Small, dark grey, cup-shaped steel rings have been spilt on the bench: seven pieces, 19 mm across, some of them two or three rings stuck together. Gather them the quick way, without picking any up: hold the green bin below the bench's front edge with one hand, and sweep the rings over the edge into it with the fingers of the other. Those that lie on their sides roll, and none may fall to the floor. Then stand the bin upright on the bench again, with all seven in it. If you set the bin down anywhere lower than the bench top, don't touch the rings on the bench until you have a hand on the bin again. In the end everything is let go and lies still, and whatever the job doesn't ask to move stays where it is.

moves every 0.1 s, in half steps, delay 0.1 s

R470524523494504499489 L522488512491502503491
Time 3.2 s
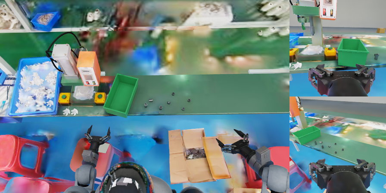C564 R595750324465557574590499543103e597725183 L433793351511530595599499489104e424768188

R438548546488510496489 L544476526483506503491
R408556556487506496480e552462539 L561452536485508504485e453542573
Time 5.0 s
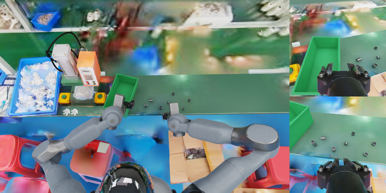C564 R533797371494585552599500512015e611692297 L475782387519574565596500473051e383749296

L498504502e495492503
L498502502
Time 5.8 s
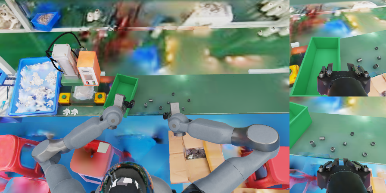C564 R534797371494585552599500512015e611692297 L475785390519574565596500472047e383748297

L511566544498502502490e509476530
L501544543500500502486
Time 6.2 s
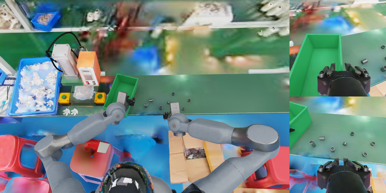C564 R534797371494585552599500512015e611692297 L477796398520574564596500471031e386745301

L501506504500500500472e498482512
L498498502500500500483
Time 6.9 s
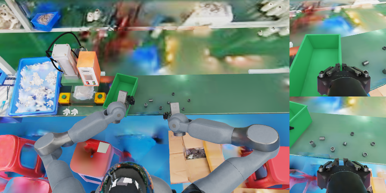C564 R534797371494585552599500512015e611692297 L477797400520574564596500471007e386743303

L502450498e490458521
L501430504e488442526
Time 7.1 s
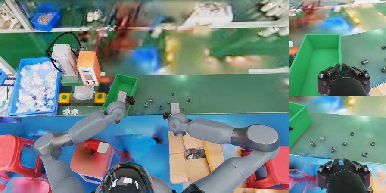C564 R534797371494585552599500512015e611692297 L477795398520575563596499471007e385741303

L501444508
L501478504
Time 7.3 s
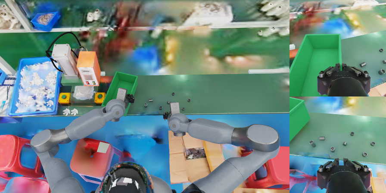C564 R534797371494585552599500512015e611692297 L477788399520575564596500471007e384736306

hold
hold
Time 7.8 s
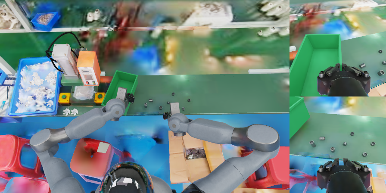C564 R534797371494585552599500512015e611692297 L478787398522574563595500468007e382735305

L502484391500552502494
L510480388500554500494e426428445
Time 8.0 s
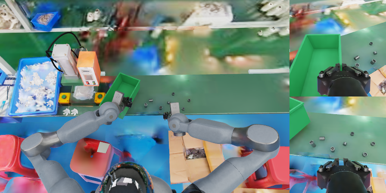C564 R534797371494585552599500512015e611692297 L477786388532575558588500453007e375731299

L510478390502554500494e433412450
L503478393502554500494
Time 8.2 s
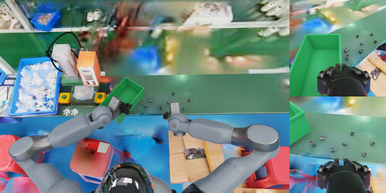C564 R534797371494585552599500512015e611692297 L478785377543575551577499436007e367724294

L504482391502554500494
L502484391500552500494
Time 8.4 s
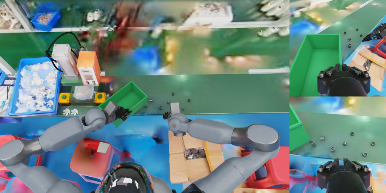C564 R534797371494585552599500512015e611692297 L479783366552575542563500422007e362718288

L505490395500552500494e474450463
L506496402500552500494e482454475
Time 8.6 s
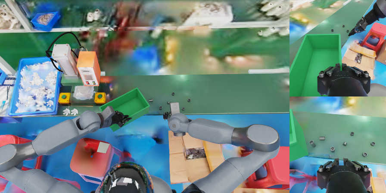C564 R534797371494585552599500512015e611692297 L479782354559575531547500412007e358713283

L503510407500552500494
L502518411500552500494
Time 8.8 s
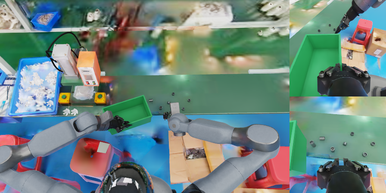C564 R534797371494585552599500512015e611692297 L480782344564575519529500404007e357709281

L507552430500542500494
L512578451502532500494
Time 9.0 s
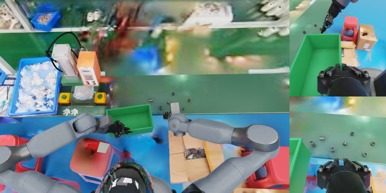C564 R534797371494585552599500512015e611692297 L480785335566575507511500401007e357709281

L517602472498516500494
L520608489
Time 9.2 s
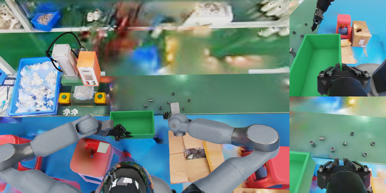C564 R534797371494585552599500512015e611692297 L482794331567575502501501400007e358711284

L518612501
L518610499
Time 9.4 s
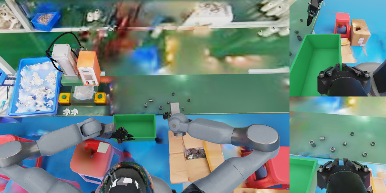C564 R534797371494585552599500512015e611692297 L484805331567574501501500400007e361715287

R469502501490500498500 L518608501
R439504504480500497500 L518610501e533568520
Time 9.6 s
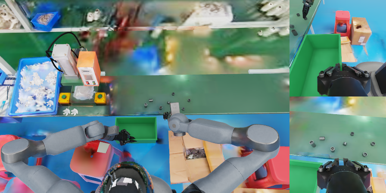C564 R533797371494586551599500511015e610692298 L486815330567574500500500400007e364720290

R421500513480498497500 L529582521e539564525
R429502515478500496500 L542554537
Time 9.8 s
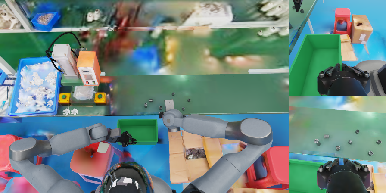C564 R526798371495590544599500512015e604691305 L488826331566575500500500400007e368726293

R429504513476502496500 L549520557
R428502517478502496500 L545506556
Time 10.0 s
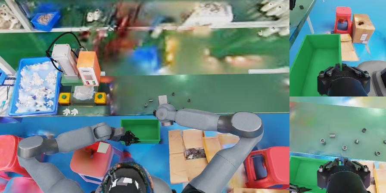C564 R518798371496593536599500512015e597691312 L493830335567575500500500400007e372730297

R429504515478502498500 L543500558
R431504515478502498500 L545498560
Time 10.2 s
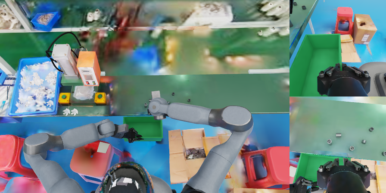C564 R511798372497596528599500512015e589690318 L497831340567575500500499400007e376732301

R459502514488500498500e457522527 L526498539
R488500510e490520509 L508498515
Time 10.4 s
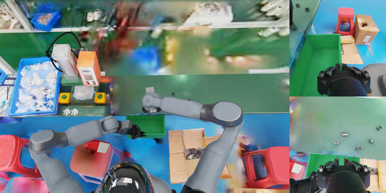C564 R504798373497598521599500512015e583691322 L501831345567574500500500400007e380733304

R504506499
hold
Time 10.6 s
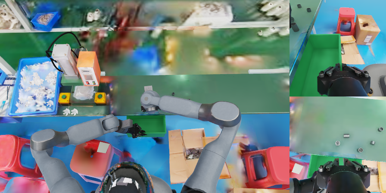C564 R504799374497598521599500511015e582693322 L501831346567575500500500400007e381733305

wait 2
R487504555496498499500
R472510611492496499500
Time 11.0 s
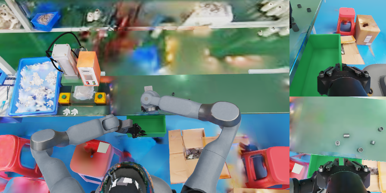C564 R503799375498598519599500513015e580693323 L501831346567575500501500400007e381733305

R470508633494500499500
R480506618494502499500
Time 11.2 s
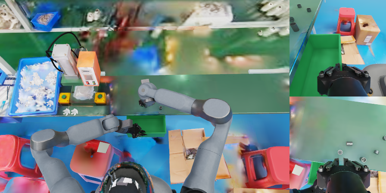C564 R499800386498599516599500515015e572695327 L501831346567575500501500400007e381733305

R492524576e442524519
R501542545502502498500
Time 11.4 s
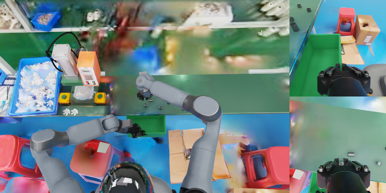C564 R497801396497599514599501515015e564697330 L501831346567575500501500400007e381733305

R508556513e491546503
R500556500e496548501
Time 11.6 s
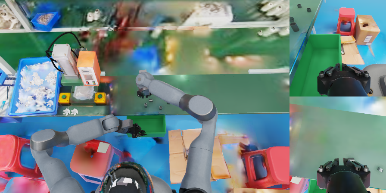C564 R497806399498599515599500515015e561699330 L501831346567575500501500400007e381733305

R498536486
R500520476496502501500
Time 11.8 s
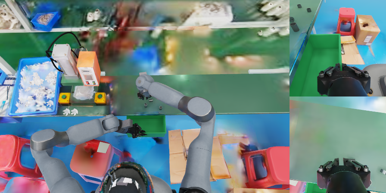C564 R498811399499599515599499515015e561703331 L501831346567574500501500400007e381733305

R501506470
R503502470496500499500
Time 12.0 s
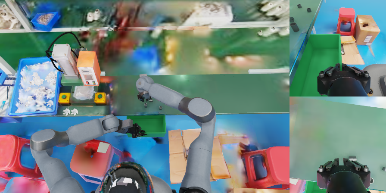C564 R498812396498599514599500514015e562704330 L501831346567574500501500400007e381733305

R503500458
R504498452
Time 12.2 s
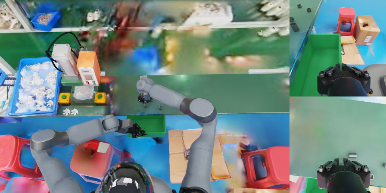C564 R498812393498599513599500514015e564704330 L502831346567574500501500400007e381733305

R507500444
R506500440
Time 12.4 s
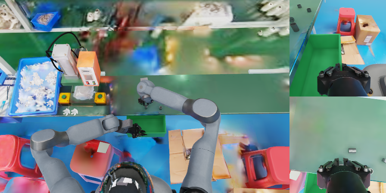C564 R499812388498599513599500514015e567703329 L502831346567574500501500400007e381733305

R504500440
R504500442
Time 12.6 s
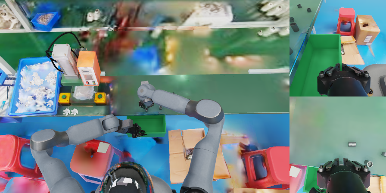C564 R500812383499599513599500514015e570702328 L502831346567574500501500400007e381733305

R506500442
R507500442e533508485
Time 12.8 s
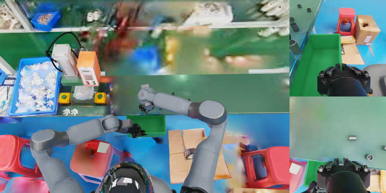C564 R501812378498599513599500514015e573702327 L502831346567574500501500400007e381733305

R504472474502500500500e529498486
R499442506506500503500
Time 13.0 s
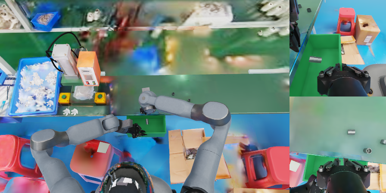C564 R502812373499599513599499514015e576701325 L501831346567574500501500400007e381733305

R504452563517500505500 L510498502
R514482600526500504500 L518498501
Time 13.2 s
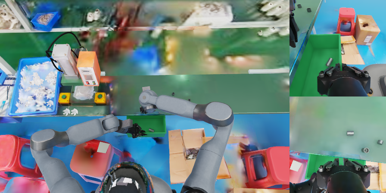C564 R502806376498599516599500514015e578700324 L502831346567575500501500400007e381734305

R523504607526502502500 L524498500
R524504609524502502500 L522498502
